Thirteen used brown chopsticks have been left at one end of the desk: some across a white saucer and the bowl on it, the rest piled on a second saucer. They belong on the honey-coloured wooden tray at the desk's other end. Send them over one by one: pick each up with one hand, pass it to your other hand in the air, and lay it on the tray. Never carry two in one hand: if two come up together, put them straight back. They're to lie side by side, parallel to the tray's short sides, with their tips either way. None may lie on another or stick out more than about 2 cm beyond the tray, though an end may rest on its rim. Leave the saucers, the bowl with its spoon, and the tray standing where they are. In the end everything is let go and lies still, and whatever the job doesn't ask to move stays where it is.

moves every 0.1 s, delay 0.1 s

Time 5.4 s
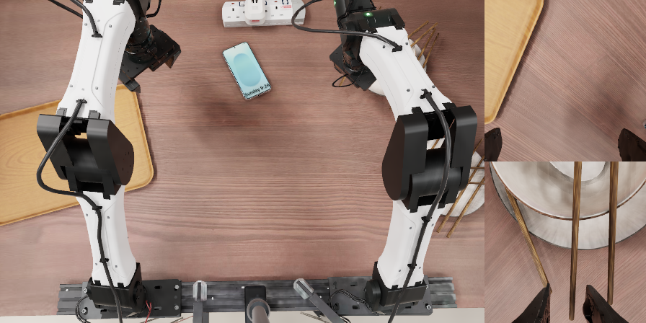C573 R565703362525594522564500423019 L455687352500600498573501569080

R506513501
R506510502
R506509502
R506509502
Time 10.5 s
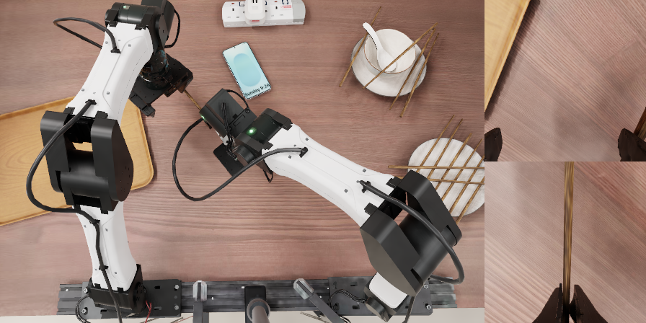C573 R497703317484595526578496563004 L459701344498600493571506571080

R478494487499490505497 L516495492505502498500
R478493487499490506497 L517497491504502498500
R478492487499490506497 L517497491503502498500
R478492487499490506497 L517498491503502498478
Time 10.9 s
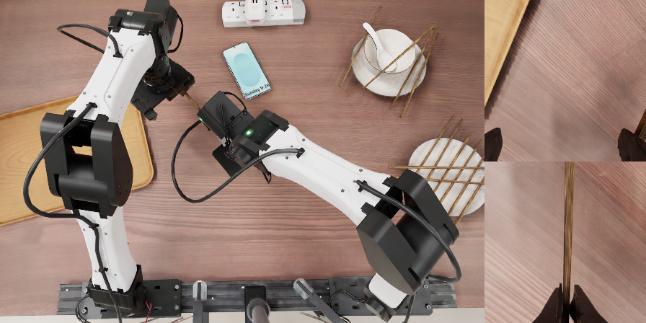C573 R497704317484595526577495563004 L461702343497600495571506571074

R477492486499490506497 L517498491503502497478
R478492487499491506497 L515498490503502497490
R480492489499492506497 L512495493503501497500
R480491489499492506497 L511493494503501498500
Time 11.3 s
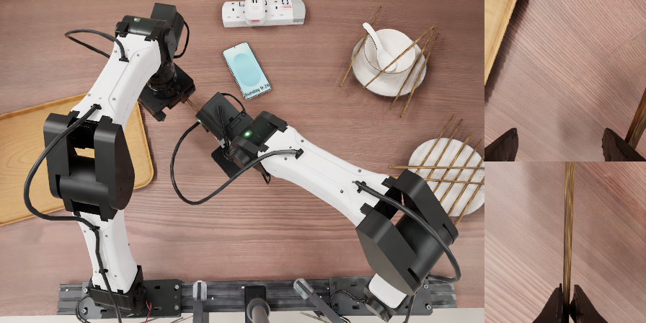C573 R496704317484595526576495564004 L462704341497600495571506570058

R480491489499492506497 L511493495503502498500
R480491489499492506497 L511493495503502497500
R480491489499492506497 L511493495503502498500
R480491489499492506497 L511492495503502498500
R481491490499492506497 L511492495503502497500
R482492490499493506497 L511492496503502497500
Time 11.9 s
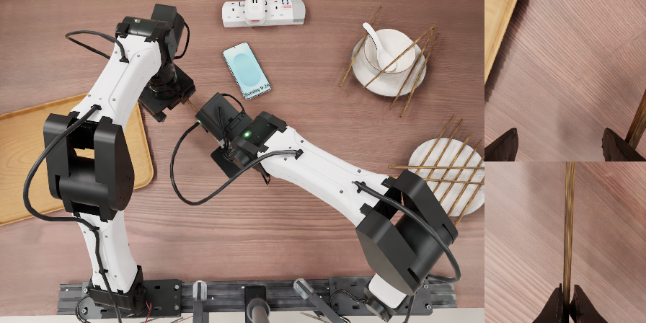C573 R496704316484595526576495565004 L462704341497600495571506571058

R483492491499493506497 L512492496503502497500
R483492491499493506497 L512492496503502497500
R483492491499493506497 L512492496503502497500
R483492491499493506497 L512492496503502497500
R484492491499493506497 L512493496503502497500
R485492492498494505497 L513493497503502496500
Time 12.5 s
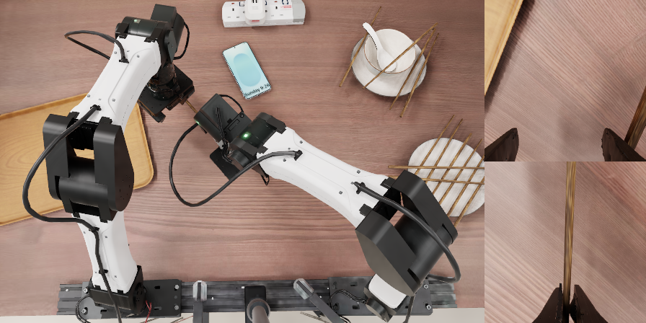C573 R495704316483595526576496565004 L461703340495600495570507571058

R487493493499494505497 L515494498503502495500
R488492493499495505497 L516495499502502494500
R488493493499495504497 L516495499502502494500
R488493494499495504497 L517495499503502494500
R488493494499495504497 L516495499503502494500
R489493494499495504497 L517495499502502494500
R489493494499495504497 L517495499502502494500
